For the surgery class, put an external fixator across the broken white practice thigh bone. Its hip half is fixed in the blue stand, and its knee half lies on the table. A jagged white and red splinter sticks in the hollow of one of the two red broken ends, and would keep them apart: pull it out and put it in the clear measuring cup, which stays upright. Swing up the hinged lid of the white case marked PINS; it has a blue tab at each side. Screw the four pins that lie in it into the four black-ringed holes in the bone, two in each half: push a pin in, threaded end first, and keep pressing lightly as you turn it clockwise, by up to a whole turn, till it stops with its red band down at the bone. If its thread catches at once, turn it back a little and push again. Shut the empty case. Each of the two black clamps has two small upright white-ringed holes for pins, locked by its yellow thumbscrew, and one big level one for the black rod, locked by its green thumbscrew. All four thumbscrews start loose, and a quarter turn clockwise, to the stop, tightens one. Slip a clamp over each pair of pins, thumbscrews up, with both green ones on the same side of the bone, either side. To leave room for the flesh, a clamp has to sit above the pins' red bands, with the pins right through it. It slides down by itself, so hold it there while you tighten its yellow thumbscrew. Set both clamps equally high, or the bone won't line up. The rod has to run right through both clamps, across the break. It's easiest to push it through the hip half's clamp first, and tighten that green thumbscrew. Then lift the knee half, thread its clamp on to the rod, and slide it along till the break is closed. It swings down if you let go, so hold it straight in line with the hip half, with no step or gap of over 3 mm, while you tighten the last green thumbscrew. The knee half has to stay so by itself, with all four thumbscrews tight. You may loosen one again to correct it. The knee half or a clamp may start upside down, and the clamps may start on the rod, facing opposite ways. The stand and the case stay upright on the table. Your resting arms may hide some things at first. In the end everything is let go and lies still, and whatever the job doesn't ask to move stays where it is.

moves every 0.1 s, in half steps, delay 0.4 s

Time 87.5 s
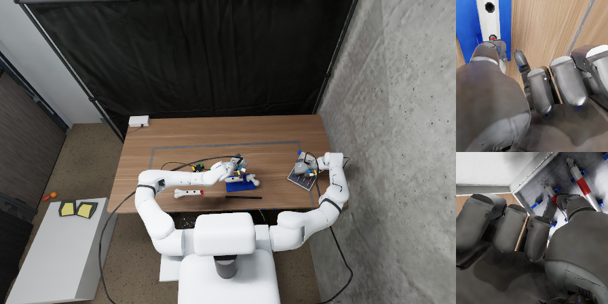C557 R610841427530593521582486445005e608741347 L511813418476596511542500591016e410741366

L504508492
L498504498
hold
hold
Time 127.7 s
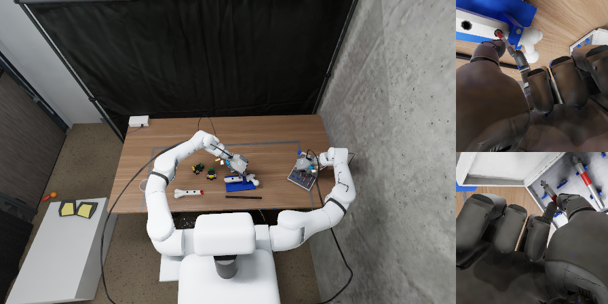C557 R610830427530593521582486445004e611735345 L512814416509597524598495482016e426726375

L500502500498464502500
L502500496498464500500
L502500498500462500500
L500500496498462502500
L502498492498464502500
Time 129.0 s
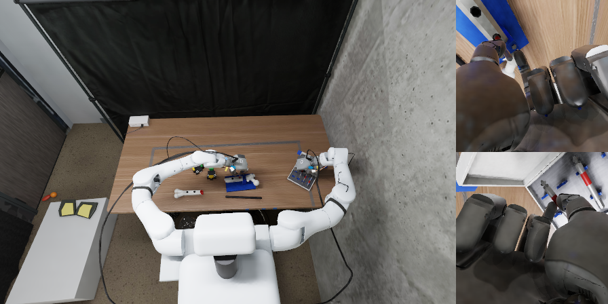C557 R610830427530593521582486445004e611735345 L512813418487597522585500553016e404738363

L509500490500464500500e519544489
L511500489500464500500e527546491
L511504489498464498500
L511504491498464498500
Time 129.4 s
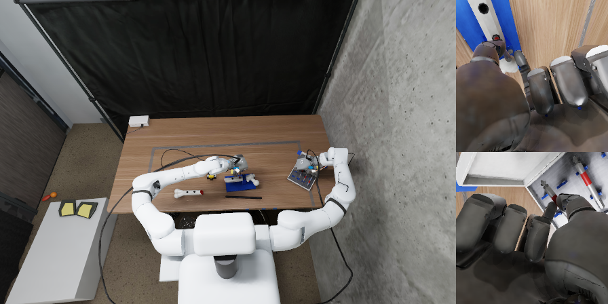C557 R610830427530593521582486445004e611735345 L511813418480597517567501574016e404744361

L508506492498462498500
L511506489498462498500
L509508488498464500500
L508508492498480500500
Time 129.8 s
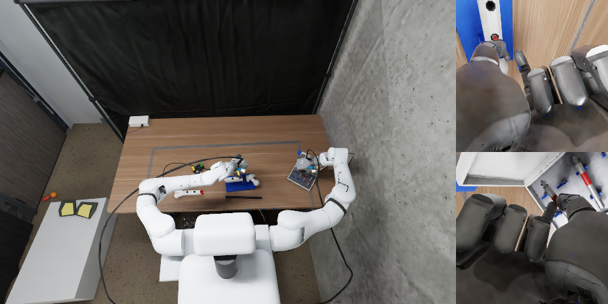C557 R610830427530593521582486445004e611735345 L511813419476596512545500589016e410752360

L506508494
L500504500
hold
hold
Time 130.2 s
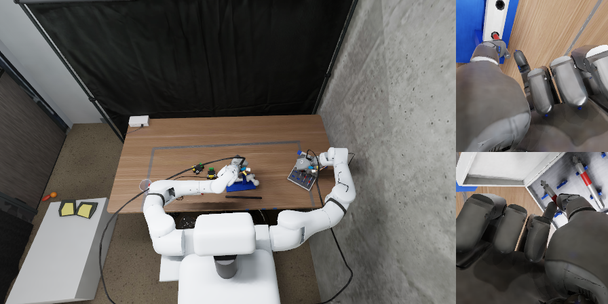C557 R610830427530593521582486445004e611735345 L512814417474596506524501597016e417756361

L498502498
L498502496500500498500
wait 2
L502498500500500500483
L502498500500500500483
hold
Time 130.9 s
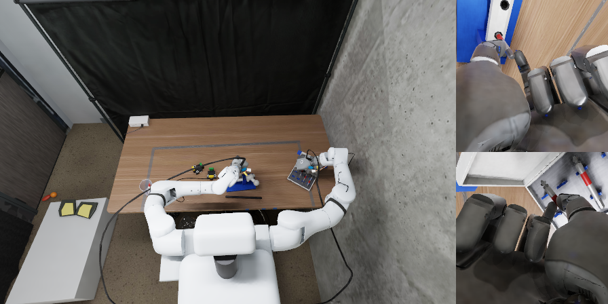C557 R610830427530593521582486445004e611735345 L512814417475597505523501597016e418757361

hold
hold
hold
hold
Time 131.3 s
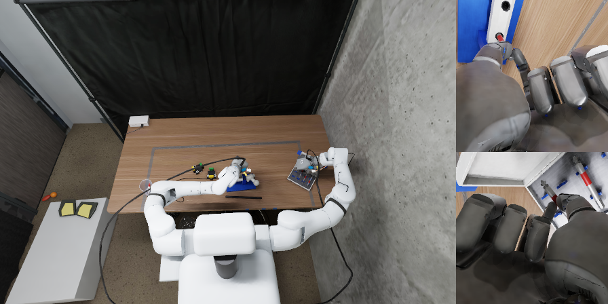C557 R610830427530593521582486445004e611735345 L512814417475597505523501597002e417756360

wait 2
L500500502498514500500
L500502502496528500500
L500500504496536500500
L500502504496536500500
L500502504496536500500
L500502504498536500500
L498502502498536500500
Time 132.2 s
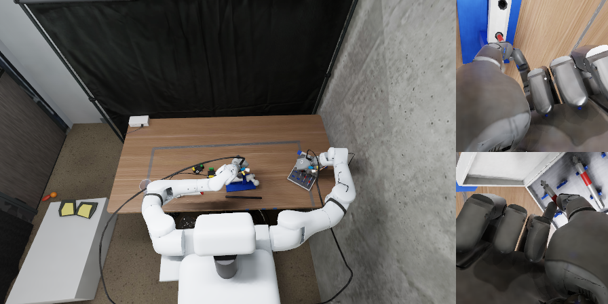C557 R610830427530593521582486445004e611735345 L512814417476597507538503592002e413753360

L498502502500536500500
L498502502500536500500
L498502502500536500500
L498502502500534502500
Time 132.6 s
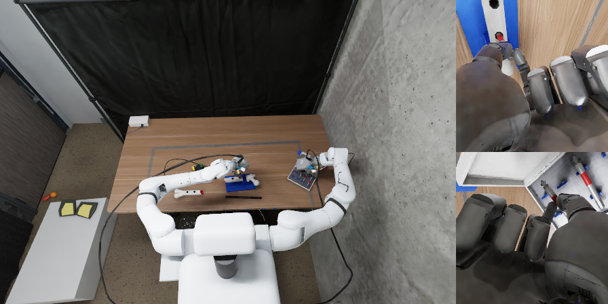C557 R610830427530593521582486445004e611735345 L513815417478597511561505579002e407748361

L498502502500534502500
L500502502500536500500
L500502502500536500500
L500502502500534500500
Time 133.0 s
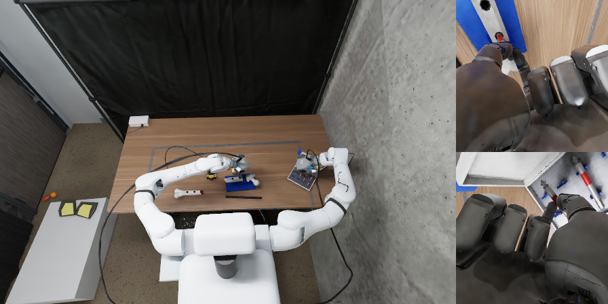C557 R610830427530593521582486445004e611735345 L513815417482597516579505561002e406742363

L500502502500534500500
L500502502500536500500
L500502502498536502500
L500500502498534502500
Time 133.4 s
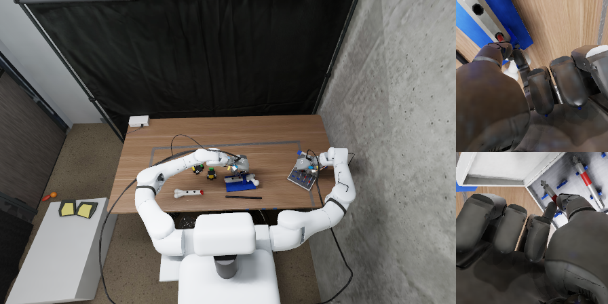C557 R610830427530593521582486445004e611735345 L513815417486597521592505539002e410737367

L498500502500534500500
L500500500500534500500
L500500500498534502500
L500500500498534502500
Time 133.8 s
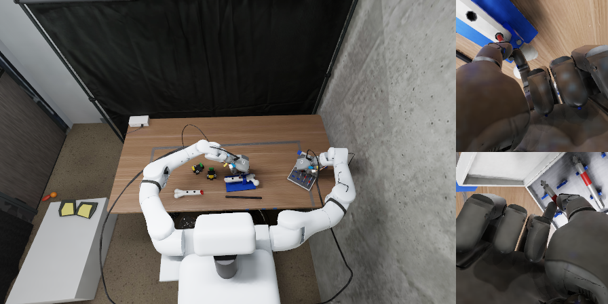C557 R610830427530593521582486445004e611735345 L513815417492597523599505514002e418732371

L500500500498534500500
L500500500498518500500
hold
hold
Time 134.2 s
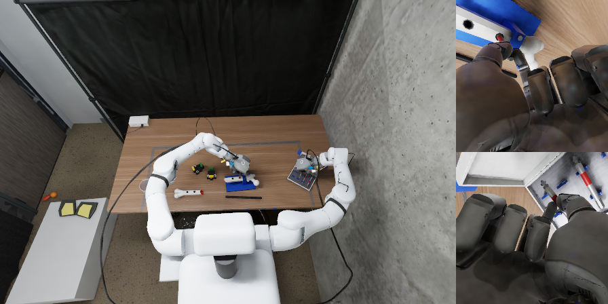C557 R610830427530593521582486445004e611735345 L513815417498597525599505488002e429728375

hold
hold
L500500500500500500518
L500500500500500500518
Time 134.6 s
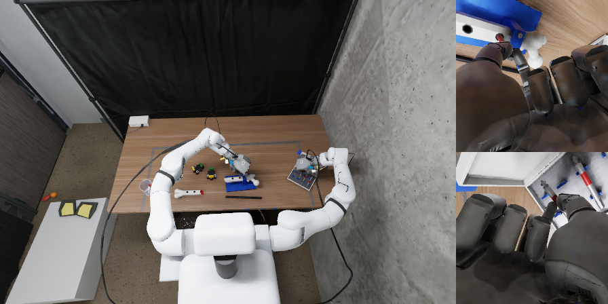C557 R610830427530593521582486445004e611735345 L513815417500597525598505480002e435726376

L500500500500500500511
hold
hold
hold
hold
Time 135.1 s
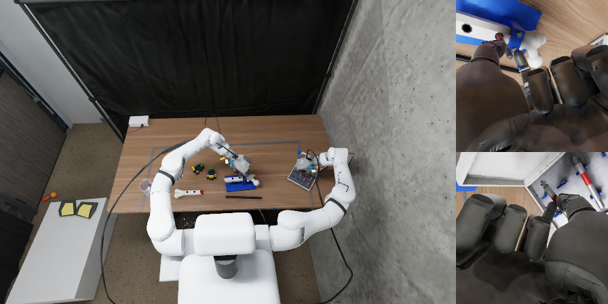C557 R610830427530593521582486445004e611735345 L513815417500597524598505480016e435726376

L498500500502484500500
L498498498502468500500
L498496494502462498500
L500494492502464496500
L501494490500464496500
L501496490500462496500
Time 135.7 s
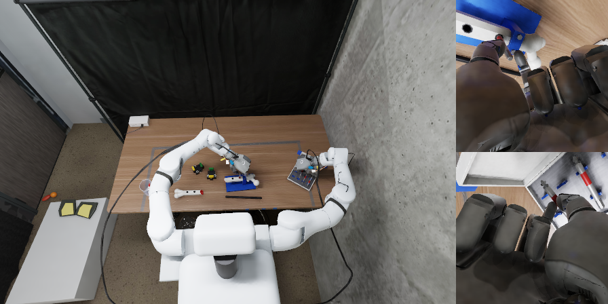C557 R610830427530593521582486445004e611735345 L513815418496597525600506492016e429728375

L500498492502462498500
L501498490502464498500
L505498490500464496500
L505500490500462496500
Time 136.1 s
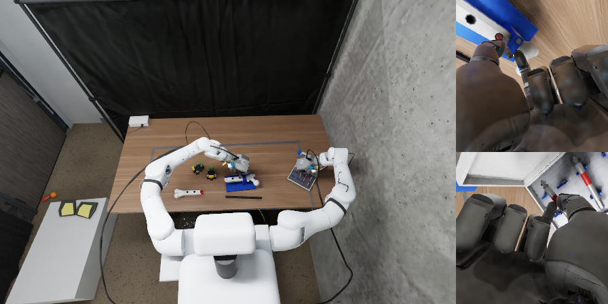C557 R610830427530593521582486445004e611735345 L513814418491596525598504520016e415734370

L505502490500462498500
L505502488500464498500
L505500490498462496500
L505500490498462496500
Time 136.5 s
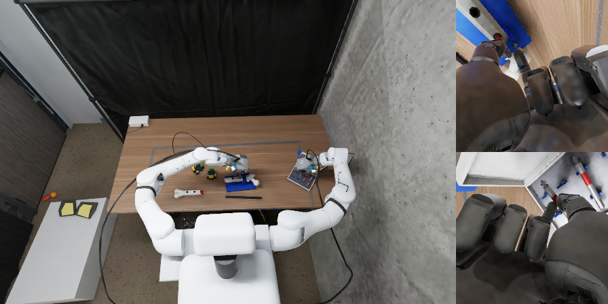C557 R610830427530593521582486445004e611735345 L512813418485596523589503546016e407740364

L504500492500462496500
L507502490500462498500
L509502488498464498500
L511502487498464496500
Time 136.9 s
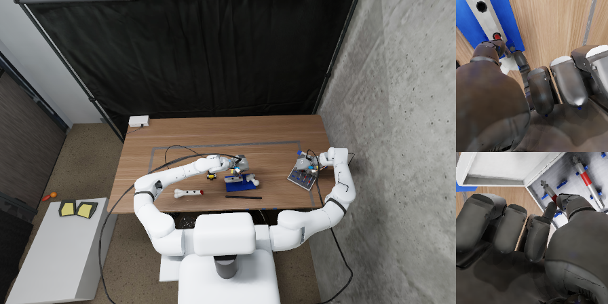C557 R610830427530593521582486445004e611735345 L512813418480596518573502569016e405747360

L507506488498462496500
L509508486498462498500
L509508488498464500500
L509508488498464498500
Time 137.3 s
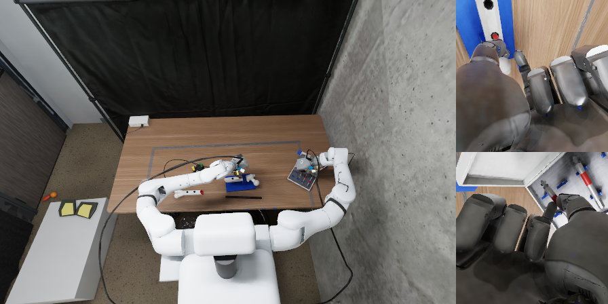C557 R610830427530593521582486445004e611735345 L512813418477596513551500586016e409753358

L504508492498478498500
L507510490498494500500
L500504498
hold
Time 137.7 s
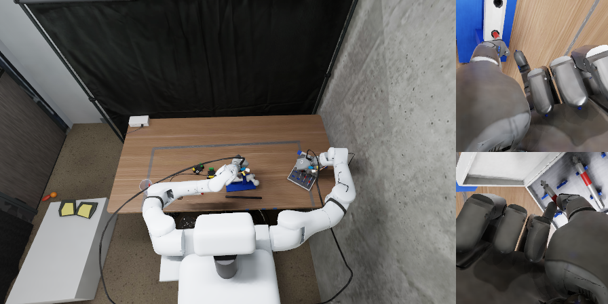C557 R610830427530593521582486445004e611735345 L512813418475597507526499597016e416758358

hold
hold
L498502500
L498504498498500500500
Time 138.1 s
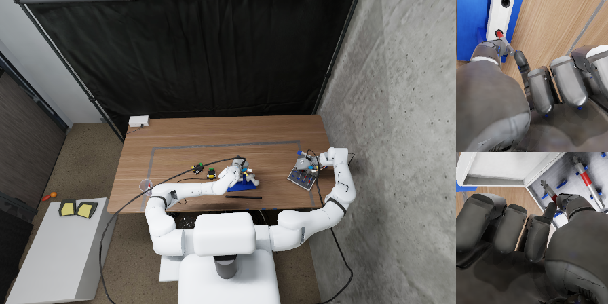C557 R610830427530593521582486445004e611735345 L513814417475597506523500597016e419760358

L498504498498500500483
L498502502500500500483
hold
hold
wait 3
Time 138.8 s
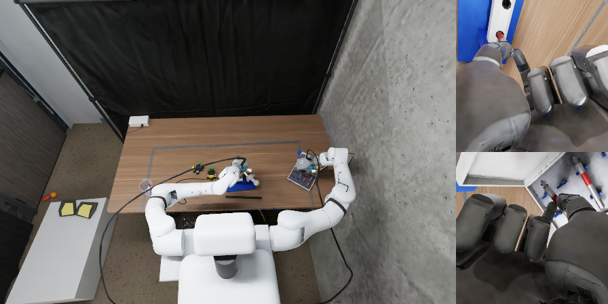C557 R610830427530593521582486445004e611735345 L513815417475597505523501597005e417759358

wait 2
L500500500498514500498
L500500500498528500498
L498500500500534500498
L498500498500534500498
L498500500500534500498
L498500500500536500498
L498500500500536500498
L496502500500534502498
